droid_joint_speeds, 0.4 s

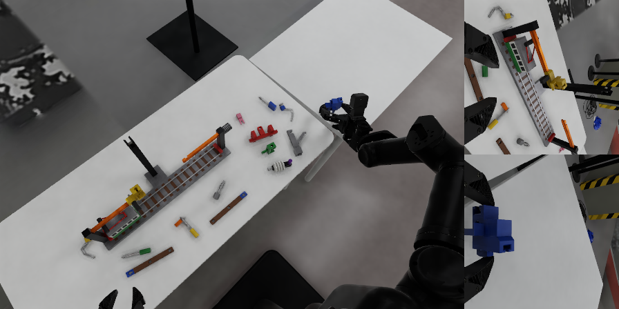R joints 121 -105 -51 -73 -130 -40 -8, 424 -730 58, 70 -51 -50, -61 -79 -4, 68. L joints -42 104 -70 -142 81 10 8, 394 227 270, 67 -49 -56, -59 -81 1, 38. Camera 242 6 1053, 28 -27 -92, -69 -72 0

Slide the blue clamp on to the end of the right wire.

[-0.16, 0.17, -0.03, -0.40, 0.10, 0.03, -0.03, 0.68, 0.00, 0.00, 0.00, 0.00, 0.00, 0.00, 0.00, 0.55]
